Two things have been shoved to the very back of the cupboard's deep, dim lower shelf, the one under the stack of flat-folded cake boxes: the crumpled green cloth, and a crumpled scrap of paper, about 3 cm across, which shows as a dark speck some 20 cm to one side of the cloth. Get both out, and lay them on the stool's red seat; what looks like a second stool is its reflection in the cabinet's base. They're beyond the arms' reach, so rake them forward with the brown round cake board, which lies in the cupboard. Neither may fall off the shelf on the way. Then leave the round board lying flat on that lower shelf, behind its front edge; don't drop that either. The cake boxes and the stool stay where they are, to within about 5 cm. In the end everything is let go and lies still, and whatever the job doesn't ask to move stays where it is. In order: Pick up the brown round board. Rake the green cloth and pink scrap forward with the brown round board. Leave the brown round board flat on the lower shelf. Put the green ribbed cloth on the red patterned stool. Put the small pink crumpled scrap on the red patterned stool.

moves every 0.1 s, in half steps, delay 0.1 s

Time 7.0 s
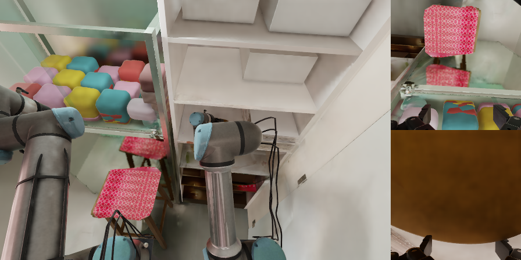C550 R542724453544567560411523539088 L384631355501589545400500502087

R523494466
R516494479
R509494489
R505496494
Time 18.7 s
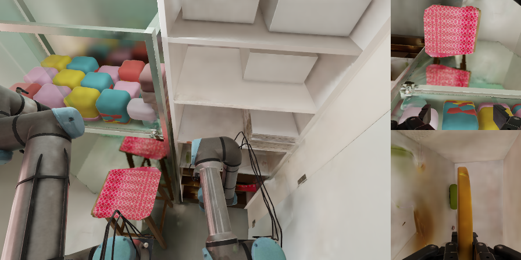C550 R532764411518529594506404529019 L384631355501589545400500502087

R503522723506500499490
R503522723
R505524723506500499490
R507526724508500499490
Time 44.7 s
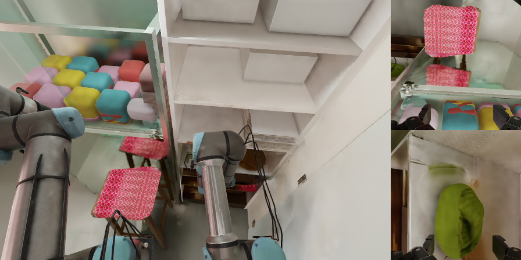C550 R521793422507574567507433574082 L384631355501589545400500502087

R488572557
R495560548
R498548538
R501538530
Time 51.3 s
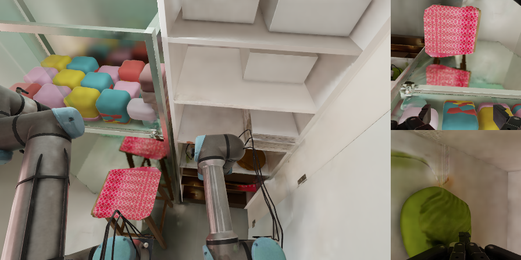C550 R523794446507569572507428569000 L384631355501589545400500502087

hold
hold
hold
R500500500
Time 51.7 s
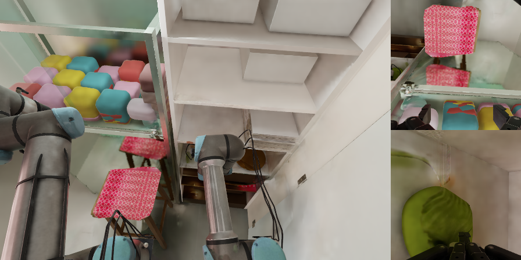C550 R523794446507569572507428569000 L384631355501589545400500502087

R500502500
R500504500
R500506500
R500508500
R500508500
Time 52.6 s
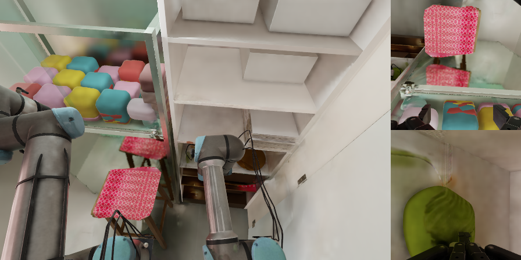C550 R523796446507569572507428569000 L384631355501589545400500502087

R500506502
R500508500
R500508500
R500508500
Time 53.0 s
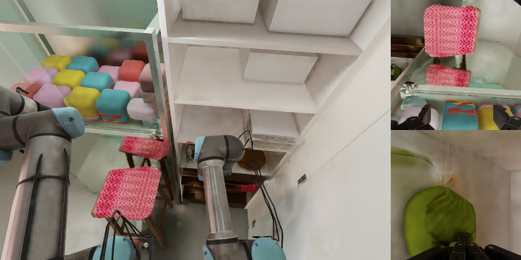C550 R523797446507569572507428569000 L384631355501589545400500502087

R500508500
R500508500
R500508500
R500506500
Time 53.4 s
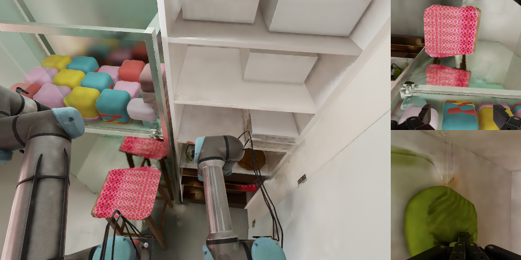C550 R523798446507569572507428569000 L384631355501589545400500502087

R500508500
R500508500
R500508500
R500500500
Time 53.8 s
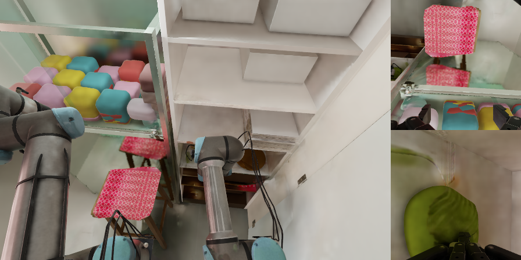C550 R523798446507569572507428569000 L384631355501589545400500502087

R500500500
hold
hold
hold
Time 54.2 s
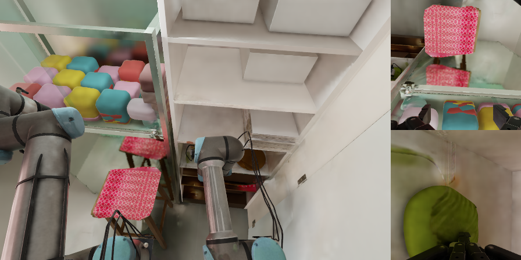C550 R523798446507569572507428569000 L384631355501589545400500502087

hold
R499498488
R498498478
R498498478
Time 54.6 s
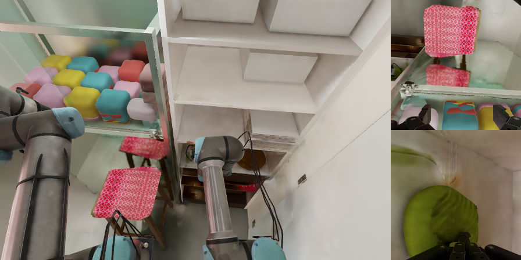C550 R523799446507570571507428569000 L384631355501589545400500502087

R497498472
R495498465
R494498459
R494498457
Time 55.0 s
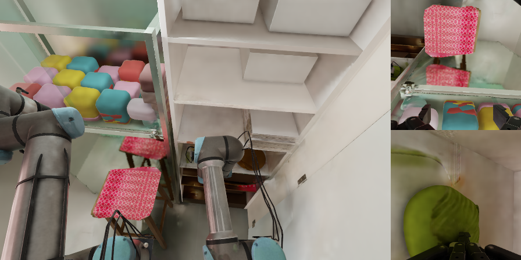C550 R522799442507570571507428569000 L384631355501589545400500502087

R494496455
R494496455
R494496453
R494498455
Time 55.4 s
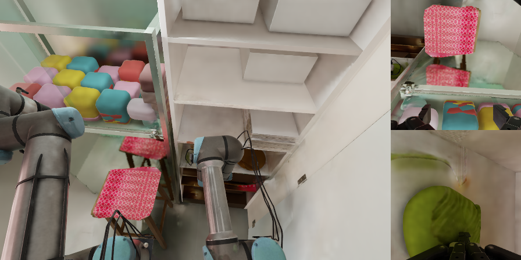C550 R522799436507570571507428569000 L384631355501589545400500502087

R494498455
R494498457
R494498461
R495498463
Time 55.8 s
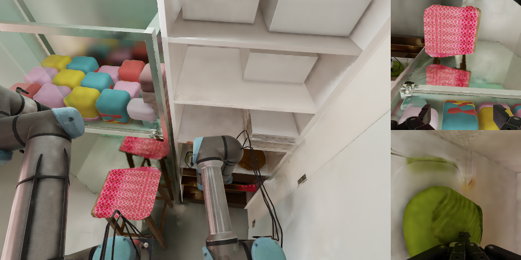C550 R521799431507570571507428569000 L384631355501589545400500502087

R495498467
R497498474
R496498476
R496498478
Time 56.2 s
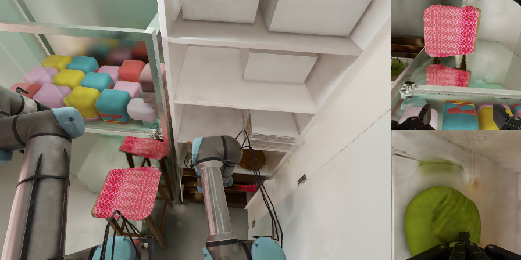C550 R521799427507570571507428569000 L384631355501589545400500502087

R496498480
R498498480
R498498482
R498498484
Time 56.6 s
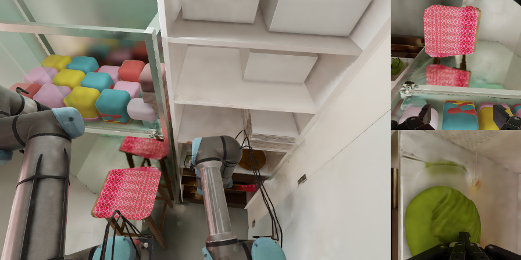C550 R521799424507570571507428569000 L384631355501589545400500502087

R498498484
R497498486
R497498488
R497498488
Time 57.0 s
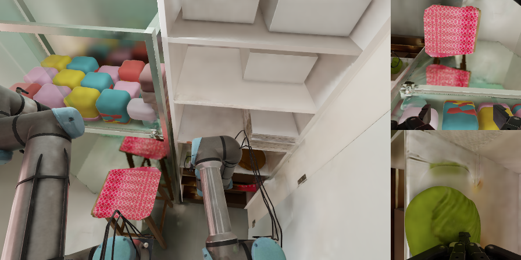C550 R520799422507570571507428569000 L384631355501589545400500502087

R499498490
R499498492
R499498492
R499498494
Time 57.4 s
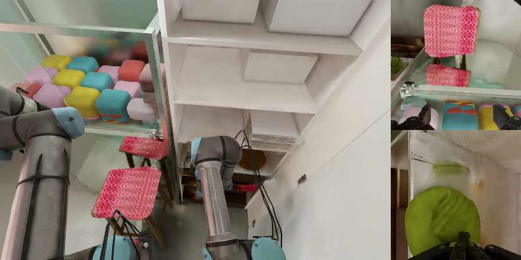C550 R520799421507570571507428569000 L384631355501589545400500502087

R499498494
R499498494
R499500492
R499500492
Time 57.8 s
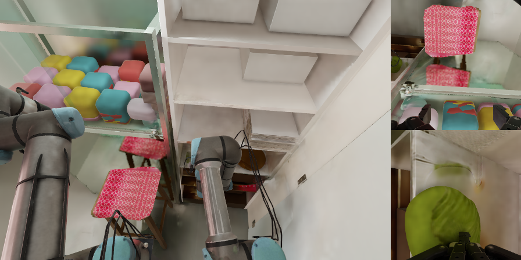C550 R520799420507570571507428569000 L384631355501589545400500502087

R499500492
R499500492
R499502492
R499502492
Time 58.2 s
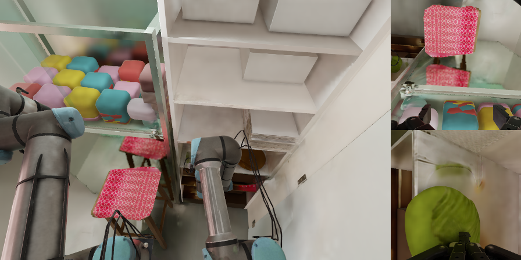C550 R520799419507569572507428569000 L384631355501589545400500502087

R499502494
R498502496
R498504496
R498504498
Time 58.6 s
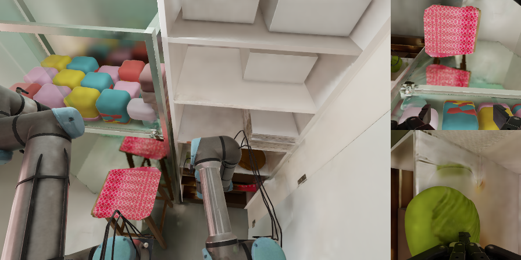C550 R520798419507569572507428569000 L384631355501589545400500502087

R500500500
hold
hold
hold
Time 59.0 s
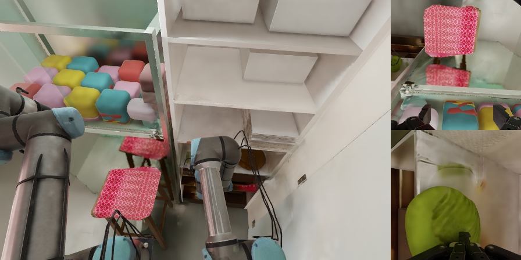C550 R520799419507569572507428569000 L384631355501589545400500502087

hold
hold
hold
hold
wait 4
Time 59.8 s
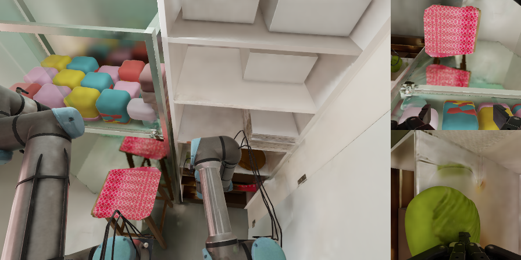C550 R520799419507570572507428569000 L384631355501589545400500502087

hold
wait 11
R499502492
R498502484
R496486478504500500500
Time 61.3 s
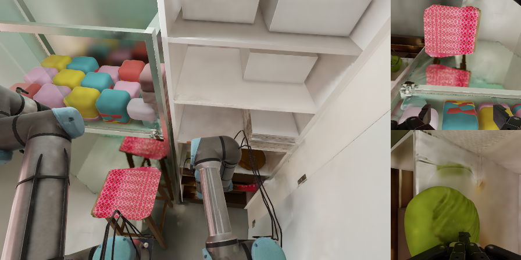C550 R520798419507569572507428569000 L384631355501589545400500502087

R493470473508500499500
R488462455518500498516
R481458442528500497516
R472468411545500496540
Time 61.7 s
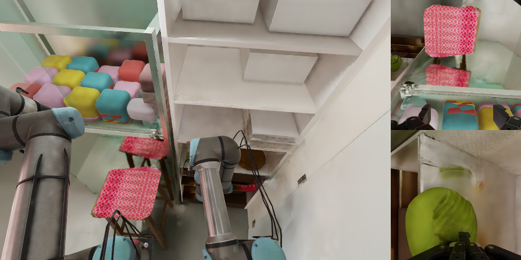C550 R519795415508566575506425565000 L384631355501589545400500502087

R467486380557500493540
R466510378565500494540
R469530384569500493540
R476550413565500494540
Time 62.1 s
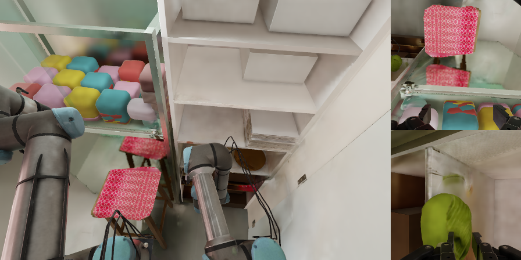C550 R515794402509546588504411546040 L384631355501589545400500502087

R482564440561500494539
R490562461549500497532
R494554475536500497527
R497538486524500498516
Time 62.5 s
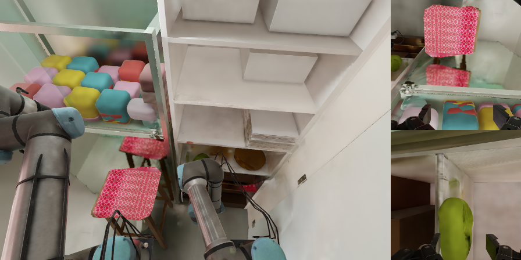C550 R512801396509523597502403523077 L384631355501589545400500502087

R499524492514500499500
R501514494506500499500
R500508496
R500504498
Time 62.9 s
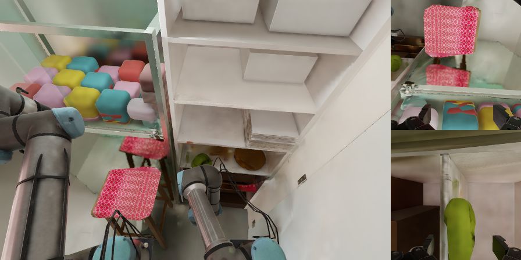C550 R512803395509518598502402518082 L384631355501589545400500502087

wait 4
R503504508
R506506517
R514510538
R519512554
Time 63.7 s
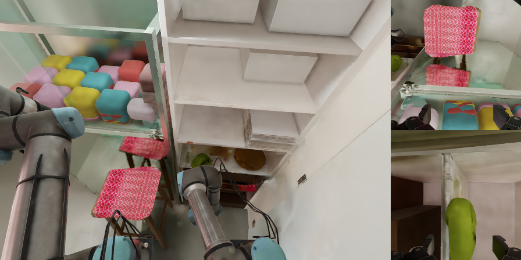C550 R513804396510518598501402518082 L384631355501589545400500502087

R520512564
R518510566
R516506564
R512504561
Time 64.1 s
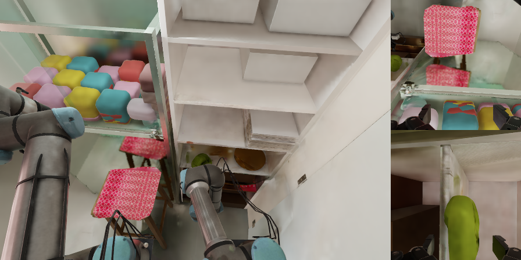C550 R515805403510518598501402518082 L384631355501589545400500502087

R509502553
R508500545
R505498533
R502496522
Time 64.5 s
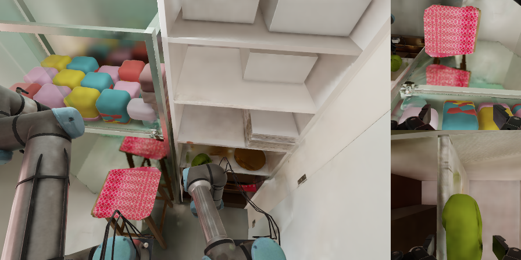C550 R516806409510518598501402518082 L384631355501589545400500502087

R501494514
R501494510
R499494508
R499496506
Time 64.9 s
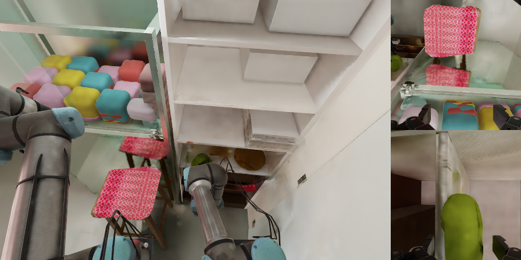C550 R516806410510518598501402518082 L384631355501589545400500502087

R499496506
R500498504
hold
hold
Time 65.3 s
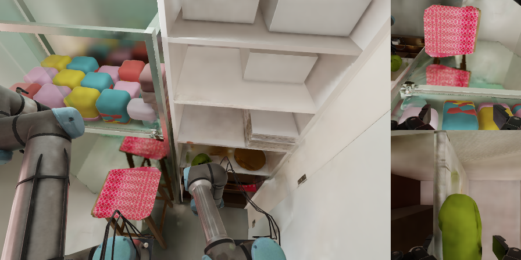C550 R516806411510518598501402518082 L384631355501589545400500502087

hold
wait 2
R500500498500502500460
R500500498500502500460
R500500498500502500460
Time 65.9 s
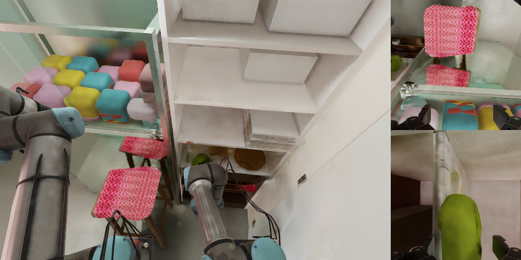C550 R516806411510518598501402518082 L384631355501589545400500502087

hold
R500500500500500500460
R500500500500500500460
R502498496502500500460
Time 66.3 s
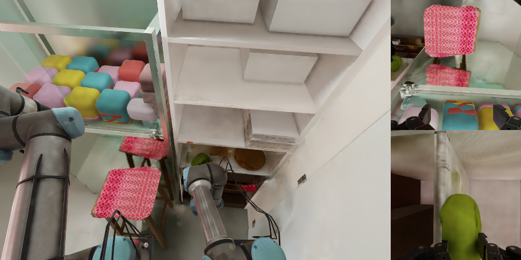C550 R516806410510518598501402518042 L384631355501589545400500502087

R501498492502500500460
R501502494500500500468
R501502492498500500478
R501500492498498500481
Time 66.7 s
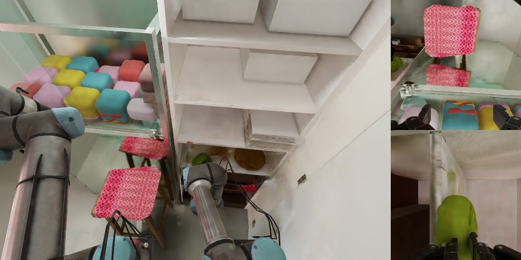C550 R516804410510516598502401516014 L384631355501589545400500502087

R501504492496498500486
R501504494498498500486
R500504496498498500486
R500504498
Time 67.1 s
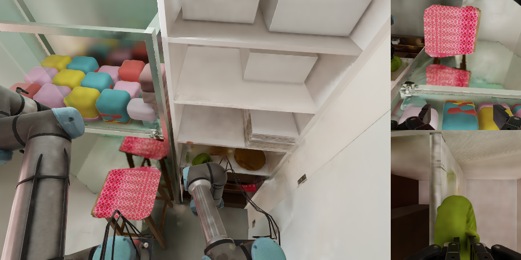C550 R516804409510517598502401517014 L384631355501589545400500502087

R500504498
R500504498
R500504498
R500504498
R500504498
R500504498
R500504498
R500504498
R500504498
R500504498
R500504498
R500496504498500500490
R501486512496500500490
R501458526490500501490
R502432538486500501490
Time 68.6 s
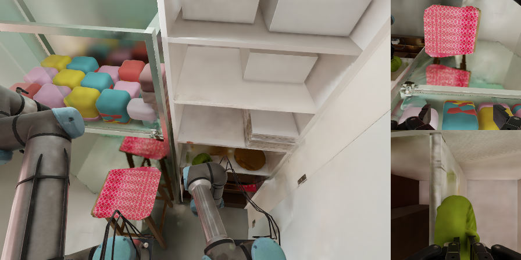C550 R516803410510518598502402518013 L384631355501589545400500502087

R504402545480500502490
R506382547476500504490
R504384541476500504490
R505390535478500502490
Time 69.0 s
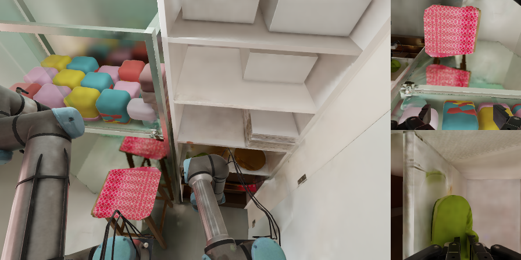C550 R516791416510526596503404526013 L384631355501589545400500502087

R504414524482500502490
R504434518486500501490
R503458512492500501490
R501474506
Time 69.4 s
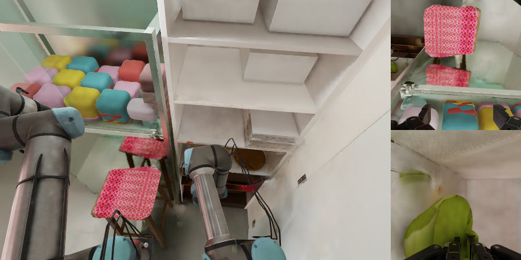C550 R517781418510533594503406533012 L384631355501589545400500502087

R502486504
R502494502
hold
hold
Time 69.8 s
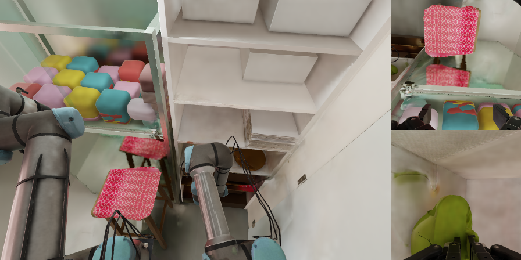C550 R517780419510534593503406534012 L384631355501589545400500502087

hold
hold
hold
hold
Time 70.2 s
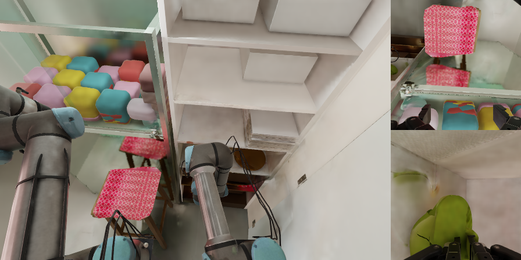C550 R517780419510534593504406534012 L384631355501589545400500502087

hold
hold
hold
hold
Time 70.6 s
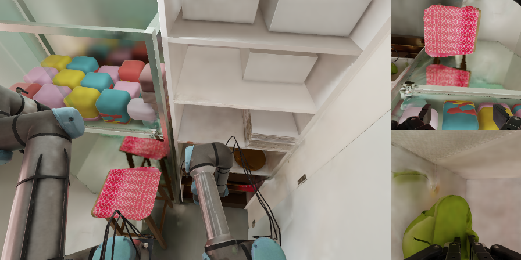C550 R517780419510534593504406534012 L384631355501589545400500502087

hold
hold
hold
hold
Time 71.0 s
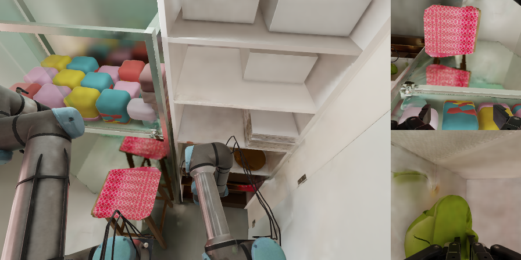C550 R517780419510534593504406534012 L384631355501589545400500502087

hold
hold
hold
hold
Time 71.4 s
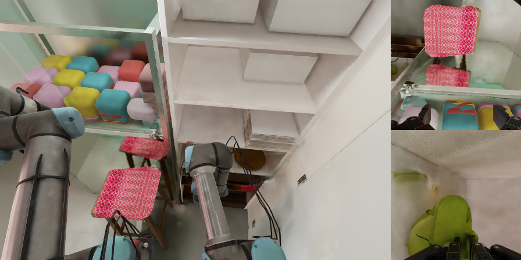C550 R517780419510534593504406534012 L384631355501589545400500502087

hold
hold
hold
hold
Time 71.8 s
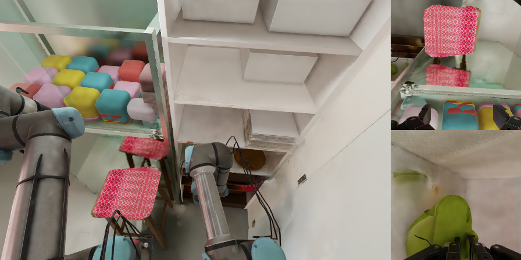C550 R517780419510534594504406534012 L384631355501589545400500502087

hold
hold
hold
hold
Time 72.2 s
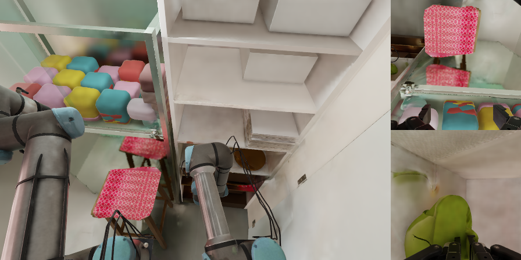C550 R517780419510534594504406534012 L384631355501589545400500502087

hold
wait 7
R499492488
R496486476496500500490
R494466439494500501490
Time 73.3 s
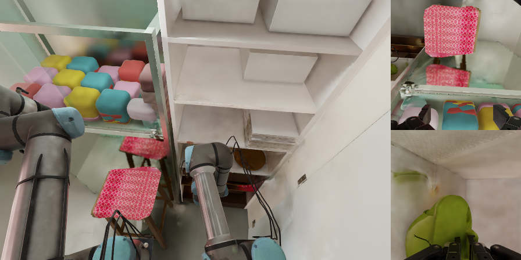C550 R517780418510535593503406534012 L384631355501589545400500502087

R489444408490500501490
R480424372488498501490
R471410340486494501490
R451406322484488500490
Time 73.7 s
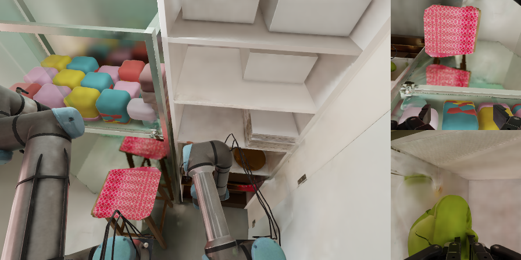C550 R515774406509539592503408539012 L384631355501589545400500502087

R434406313484482500490
R407414314484474500490
R389424320484468500490
R356438343486462501490
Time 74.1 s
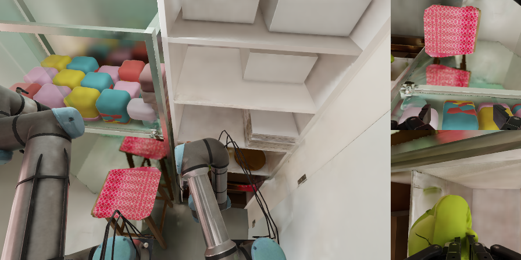C550 R506763384501545589500411545012 L384631355501589545400500502087

R330450365488458501490
R305464401492456501490
R288476427494454499490
R277486454496456500490
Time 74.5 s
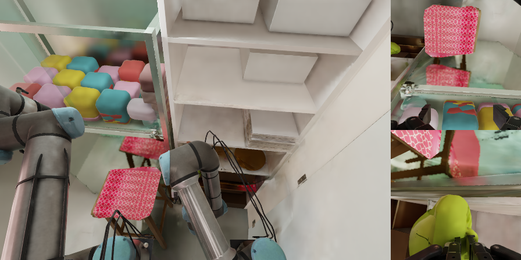C550 R485758369486550586492413549012 L384631355501589545400500502087

R269492474498456500490
R266496485500456500490
R264498491500456500490
R262498493500456500490
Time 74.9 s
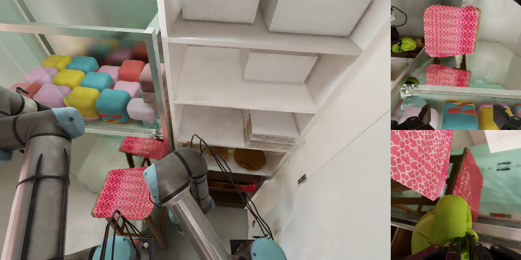C550 R458758366471551581483414547012 L384631355501589545400500502087

R261498495500456500490
R261498495500456502490
R261498495502458502490
R261498495502458502490
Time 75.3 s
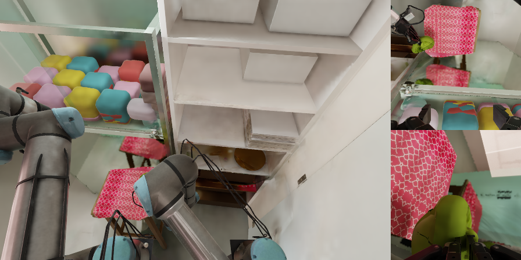C550 R429758366456551574474414544011 L384631355501589545400500502087

R263502495500458500490
R281514505500462500490
R297524517500466500490
R332542534500476500490
